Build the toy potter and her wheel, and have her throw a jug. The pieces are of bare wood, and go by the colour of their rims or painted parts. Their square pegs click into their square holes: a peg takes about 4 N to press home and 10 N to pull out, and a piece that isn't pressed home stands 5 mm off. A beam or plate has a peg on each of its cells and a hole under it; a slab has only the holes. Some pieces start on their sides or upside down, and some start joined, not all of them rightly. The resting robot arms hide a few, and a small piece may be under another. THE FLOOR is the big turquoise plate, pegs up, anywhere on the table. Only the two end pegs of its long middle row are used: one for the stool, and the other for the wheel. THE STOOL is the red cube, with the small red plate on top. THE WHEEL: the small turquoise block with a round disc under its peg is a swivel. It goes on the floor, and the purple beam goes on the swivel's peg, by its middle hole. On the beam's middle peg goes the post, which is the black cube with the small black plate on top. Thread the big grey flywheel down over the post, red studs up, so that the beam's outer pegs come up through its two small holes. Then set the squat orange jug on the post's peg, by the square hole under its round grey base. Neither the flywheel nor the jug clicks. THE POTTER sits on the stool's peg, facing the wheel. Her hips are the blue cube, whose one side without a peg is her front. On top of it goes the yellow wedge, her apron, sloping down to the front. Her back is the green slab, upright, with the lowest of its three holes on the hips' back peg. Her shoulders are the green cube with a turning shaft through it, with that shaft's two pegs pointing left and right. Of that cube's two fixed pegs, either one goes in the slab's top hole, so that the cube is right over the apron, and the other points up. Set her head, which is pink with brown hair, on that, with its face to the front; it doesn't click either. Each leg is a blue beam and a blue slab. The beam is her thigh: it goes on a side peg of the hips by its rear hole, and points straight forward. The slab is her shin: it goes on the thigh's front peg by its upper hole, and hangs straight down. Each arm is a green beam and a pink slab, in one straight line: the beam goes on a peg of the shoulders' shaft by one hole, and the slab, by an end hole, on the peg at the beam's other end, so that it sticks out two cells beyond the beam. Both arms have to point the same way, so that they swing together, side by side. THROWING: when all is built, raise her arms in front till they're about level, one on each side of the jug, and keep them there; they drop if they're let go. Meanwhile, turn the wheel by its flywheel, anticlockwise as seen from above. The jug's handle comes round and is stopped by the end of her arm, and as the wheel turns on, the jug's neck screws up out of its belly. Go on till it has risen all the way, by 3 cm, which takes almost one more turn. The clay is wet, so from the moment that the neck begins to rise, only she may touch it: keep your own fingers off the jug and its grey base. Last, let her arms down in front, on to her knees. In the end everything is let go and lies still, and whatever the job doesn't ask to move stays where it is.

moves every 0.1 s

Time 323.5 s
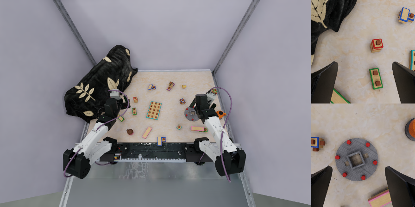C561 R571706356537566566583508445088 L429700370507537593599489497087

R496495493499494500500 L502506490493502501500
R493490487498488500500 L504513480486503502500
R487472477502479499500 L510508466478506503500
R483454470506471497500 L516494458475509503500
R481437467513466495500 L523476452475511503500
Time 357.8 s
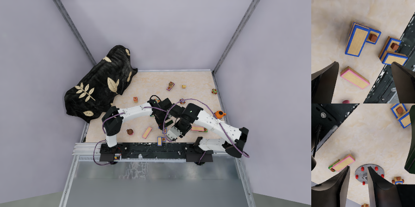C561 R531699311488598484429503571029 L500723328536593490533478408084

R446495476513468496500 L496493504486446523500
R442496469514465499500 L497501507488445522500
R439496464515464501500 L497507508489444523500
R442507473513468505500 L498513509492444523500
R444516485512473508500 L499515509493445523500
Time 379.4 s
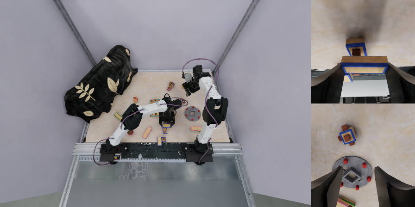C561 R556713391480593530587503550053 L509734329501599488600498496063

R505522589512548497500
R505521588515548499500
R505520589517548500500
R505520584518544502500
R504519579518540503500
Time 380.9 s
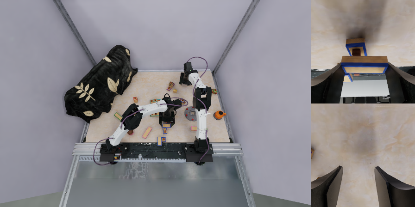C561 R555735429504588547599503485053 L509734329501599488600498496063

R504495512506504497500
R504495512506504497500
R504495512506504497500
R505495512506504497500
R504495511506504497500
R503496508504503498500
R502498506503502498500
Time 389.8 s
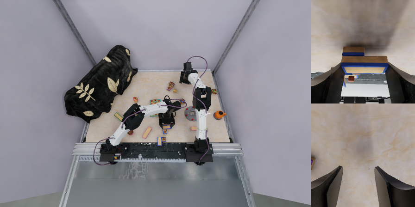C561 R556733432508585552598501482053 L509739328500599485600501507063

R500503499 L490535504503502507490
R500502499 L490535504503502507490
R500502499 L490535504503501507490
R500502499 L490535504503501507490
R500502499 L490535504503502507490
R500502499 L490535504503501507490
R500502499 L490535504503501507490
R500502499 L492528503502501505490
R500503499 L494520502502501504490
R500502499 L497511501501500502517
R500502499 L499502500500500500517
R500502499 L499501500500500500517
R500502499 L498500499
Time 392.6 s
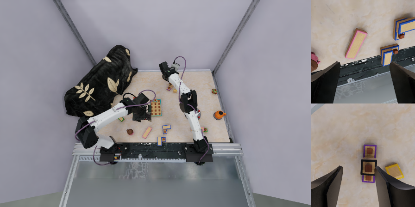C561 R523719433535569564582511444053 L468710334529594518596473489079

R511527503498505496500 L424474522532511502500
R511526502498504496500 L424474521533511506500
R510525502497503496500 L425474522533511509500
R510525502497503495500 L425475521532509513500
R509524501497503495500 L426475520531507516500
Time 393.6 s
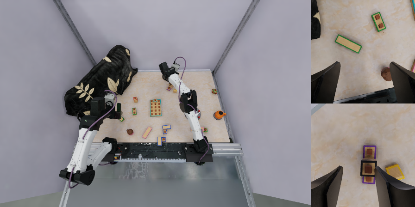C561 R523719433535568564581511443053 L422691343519570569597498476079

R509524501497503496500 L499503507502503503500
R509524501497503496500 L500502507502503502500
R510524502497503496500 L500501507502502502500
R510524502497503495500 L499501508502501501500
R509524502497503495500 L500501507502501501500
R509524501497502496500 L499501508
R509524502497503496500 L500501507502502501500
R510525502497503496500 L500501508
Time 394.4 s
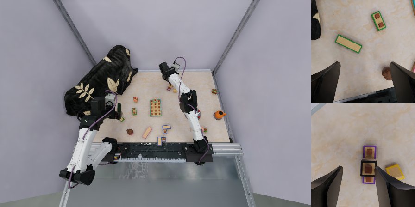C561 R523719433535568564581511443053 L422692343519570569597498475079

R509524501497502496500 L500501507502501501500
R509524501497502496500 L499501507
R509525501497502496500 L499501508
R509524501497502496500 L499501508
R508523501497502496500 L499501508
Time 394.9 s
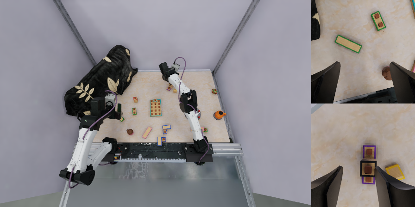C561 R523720433536568564581511443053 L423692343520570569597498474079

R508522501497502496500 L499501507
R508522502497502496500 L499501508
R509522502497502496500 L499501508
R509522502497502496500 L499501508
R508522502497502496500 L499501507
R508522501497502496500 L499501508
R508522502497502496500 L499501507
R509522502497502496500 L499501507
R509522502497502496500 L499501507
R508522502497502496500 L499500508
R508522501497502496500 L499500508503501501500
R508522501497502496500 L499500507
R509522502497502496500 L499500506
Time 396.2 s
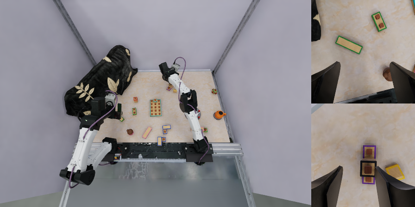C561 R523720433536568564581511443053 L422692343519570569597499474079

R508522502497502496500 L500499505
R509522502497502496500 L500499505
R508522502497502496500 L500499504
R508522502497502496500 L500499504
R508522501497502496500 L500499504
R508522502497502496500 L500499504
R508522502497502496500 L500499504
R509522502497502496500 L500499504
R509522502497502496500 L500499503
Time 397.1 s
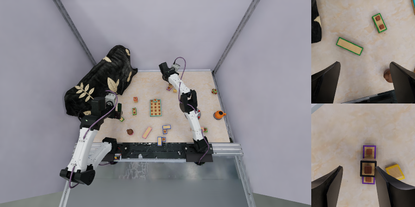C561 R523720433536568564581511443053 L422692344519569570596500473079

R508522502497502496500 L500499502
R508522501497502496500
R508522501497502496500
R509522502497502496500
R509522502497502496500
R508522502497502496500
R508522501497502496500
R508522502497502496500
R508522502497502496500
R508522502497502496500
R508522502497502496500
R509522502497502496500
R507521501498502496500
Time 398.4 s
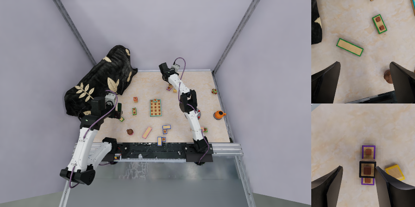C561 R524721433536569563581510443053 L422692344520569570596500473079

R506516501498502497500
R505510501499502497500
R505509501
R504509501
R504508501
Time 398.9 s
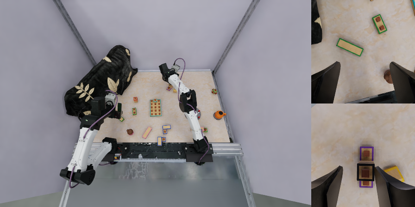C561 R525723433538569562581508442053 L422692344520569570596500473079

R504508501
R504508500
R504508499
R504509499
R505510499
R505511499
R506514498499502498500
R506518498498502497500
R506523497497502497500
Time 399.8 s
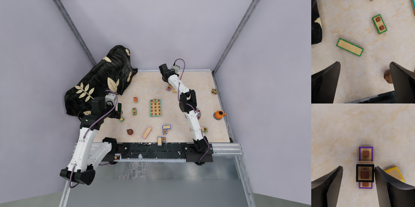C561 R525725433538569562581508441053 L422692344520569570596500473079

R505522498498502497500
R505527498497501497500
R505532497496501496500
R505529497496501497500
R505528497496501497500
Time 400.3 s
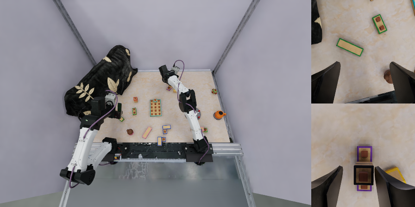C561 R525729433539569561581506441053 L422692344520569570596500473079

R506527497496501497500
R505527497496501497500
R504525497496501497500
R504525496496501497500
R505524496496501497500
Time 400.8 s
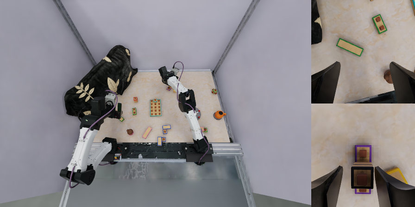C561 R525732432540570559581504441053 L422692344520569570596500473079

R505523497496501497500
R505522497496501497500
R505522497496501497500
R504518497497501497500
R504512498498501498500
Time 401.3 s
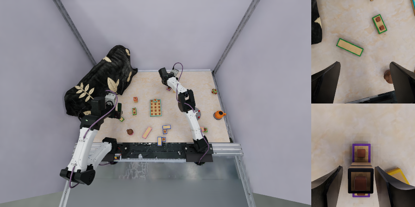C561 R525736432541571557581501441053 L422692344520569570596500473079

R504509499
R505509499
R504509499
R504509498
R504509498
R504509498
R504509498
R504509498
R504509498
R504509498
R504509498
R504509498
R504509498
R504509499
R503509498
R503508498
R502507499
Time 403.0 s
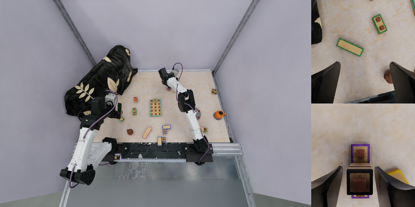C561 R526737431541571557580501441053 L422692344520569570596500473079

R502506499
R502506499
R502506499
R502505499
R502505499
R502505499
R502505499
R501505499
R501505499
R500503499
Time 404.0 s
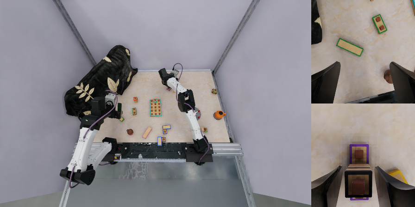C561 R526738431542571556580500440053 L422692344520569570596500473079

hold
hold
hold
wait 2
R500500499500500500460
R500500499500500500460
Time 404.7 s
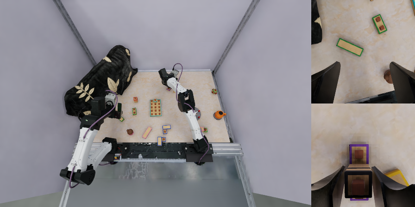C561 R526738431542571556580500440037 L422692344520569570596500473079

R501500499500500500460
R500500500500500500470
R500500500500500500470
R500500499500500500470
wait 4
R501499498499500499490
R502497496498500499490
R502488495
R502480495
R501469494498498500490
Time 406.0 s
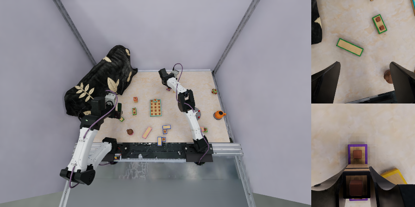C561 R527738430543572555580498440031 L422692344520569570596500473079

R500458495500497501490
R495451493502491503490
R490443488503486505490
R488437480504481507490
R485433479506478509490
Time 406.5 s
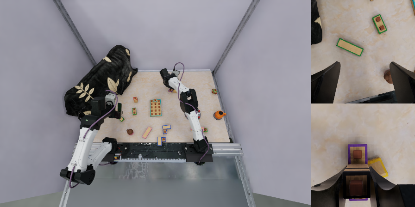C561 R529732422540575553584493447031 L422692344520569570596500473079

R484442475506475510490
R482455472505472510490
R481468464504468508490
R479474460504465508490
R478474454506462507490
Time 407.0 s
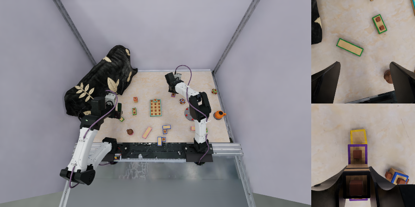C561 R531726403521579558596495471031 L422692344520569570596500473079

R475471452508459508490
R473470449511457508490
R472471447513455508490
R474480449514456507490
R475488452515458506490
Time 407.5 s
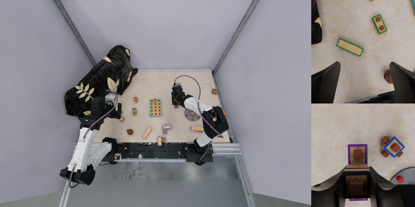C561 R530725377493578562599499513031 L422692344520569570596500473079

R477499465515466506490
R478507476513472506490
R479510491511481506490
R480510502509486506490
R479505508508490506490
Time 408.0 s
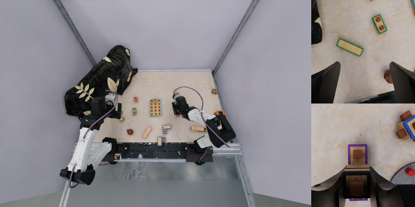C561 R531735365480575563595498533031 L422692344520569570596500473079

R480505509507491506490
R482504506505492505490
R484502504503492504490
R484500503502493504490
R485501501501493503490
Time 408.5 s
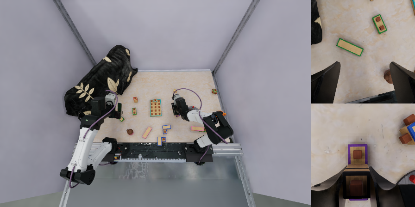C561 R530738367479573565594498533031 L422692344520569570596500473079

R486500499500493503490
R486500498500493503490
R486500497500492503490
R487500497500493503490
R487500497499492503490
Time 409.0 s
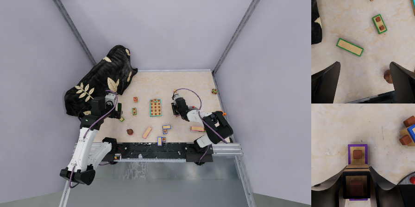C561 R530739367478572566594498533031 L422692344520569570596500473079

R487500497499493502490
R487500497499493502490
R487500497499493502490
R487500497499492502490
R486500497499492502490
R488500497499493502490
R488500497499493502490
R488500497499494503517 L503503507497498499500
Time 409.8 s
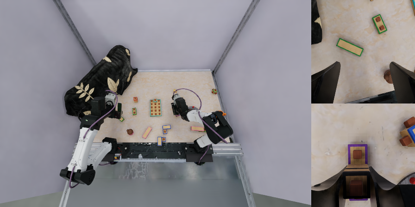C561 R530738368478572566594498534031 L422692344520569570596500473079

R488500497499494503517 L505505515495496498500
R488500497499494503516 L511514530489492497500
R489498498499494502500 L515517542485489495500
R492497496499495502500 L520519551483488496500
R495496493497496500500 L521520553481486496500
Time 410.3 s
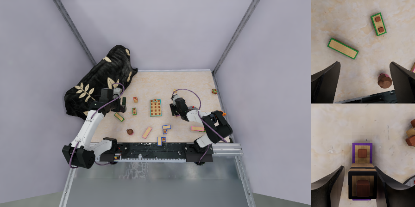C561 R528740366476573564593499536047 L427702356516584553598492482079

R499489488497497500500 L522521551481485498474
R502480484496497499500 L522519549481485499474
R502467483498497501500 L521520545480485500480
R502459483499498501500 L519523540477485502500
R500458484495500504500 L517522535477486503500
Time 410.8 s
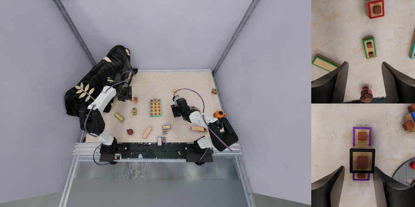C561 R531734360477576560593499537047 L436712378511594531599488500053

R498460484492502506500 L517521531477487505500
R496466487482511512507 L515519526481488505500
R497472488473518516507 L514517523483490505500
R497477493465527520505 L510517515488492505500
R497481496461532522500 L507518510491495504500
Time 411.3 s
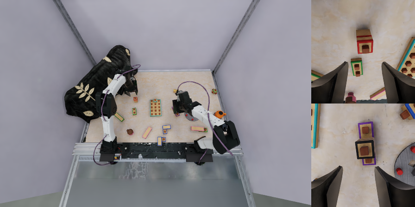C561 R530722359475584548597518519053 L443721395507598517599491513053

R496485495459535522500 L503516498493497504500
R494485494459536522500 L501512493495498504500
R494484495460537521500 L501506493496499503500
R493484497460538521500 L501502492497499503500
R494485497460539519500 L500502492497500503500
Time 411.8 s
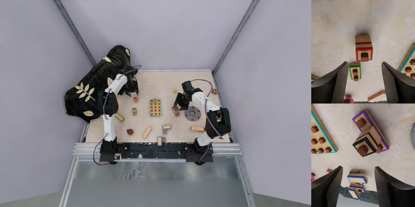C561 R530720362470593520586535464053 L443724396506599514598492515053

R494486498461540518500 L500502491497500503500
R494486499461540517500 L500502492497500503500
R494485500462540516500 L501502491497500503500
R495488503466537514500 L500502491497500503500
R496491506469534512500 L500502491497500503500
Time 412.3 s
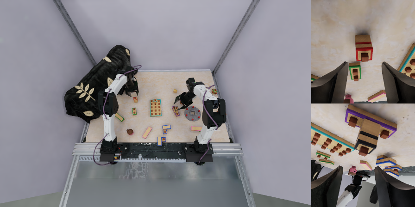C561 R530720365460592498554522418053 L443724396506599514598492515053

R496497503477525509500 L500502491497500503500
R497502502484517507500 L500502491497500503500
R497502500490510505500 L500502492497500503500
R497500499494506505500 L500502492497500503500
R497498498495504504500 L500502492497500502500
